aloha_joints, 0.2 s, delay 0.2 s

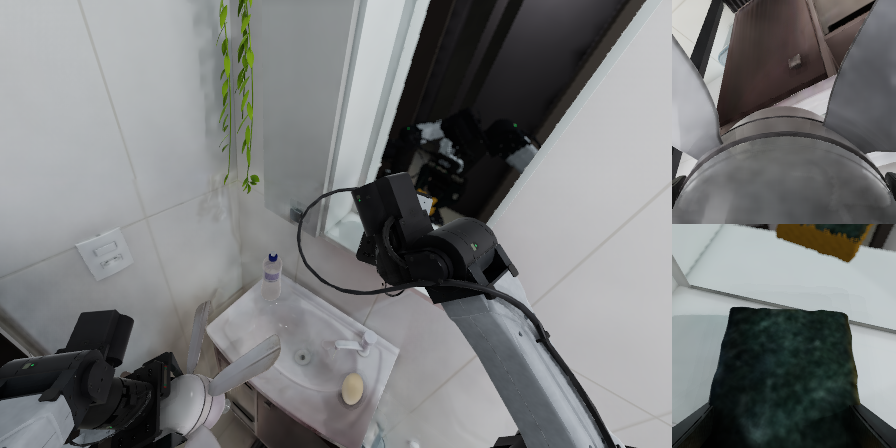R joints 15 81 108 -77 43 38, 313 -267 455, 64 -54 -55, -64 -77 1, 59. L joints -9 83 65 -64 26 -101, 254 117 192, 4 -45 -89, 100 2 4, 93. Camera 48 23 763, 67 -42 -61, -39 -90 19
[-0.157, 1.456, 1.128, -1.120, 0.451, -1.769, 0.95, 0.259, 1.407, 1.891, -1.344, 0.758, 0.662, 0.60]

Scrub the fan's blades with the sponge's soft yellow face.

[-0.159, 1.484, 1.116, -1.078, 0.475, -1.798, 0.76, 0.458, 1.317, 1.825, -1.469, 0.764, 0.693, 0.43]
